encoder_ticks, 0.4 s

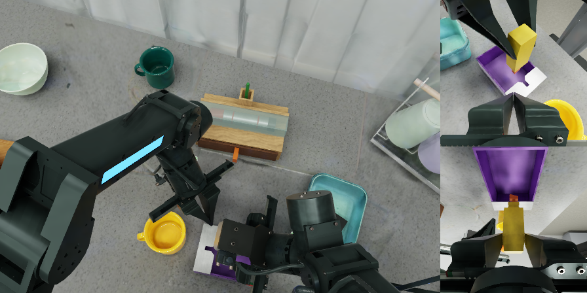R joints 24 108 55 -11 -39 -58, 297 7 137, -1 72 -69, -100 -1 0, 32. L joints -17 141 104 -70 34 -61, 342 52 94, -44 -46 -77, -77 64 6, 0. Camera 210 0 780, 38 9 -92, 24 -97 0
2327,3280,2672,1923,1599,1388,32,1859,3656,3228,1248,2435,1352,0

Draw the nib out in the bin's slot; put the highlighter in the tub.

2334,3315,2682,1943,1597,1382,0,1863,3649,3214,1243,2438,1360,0
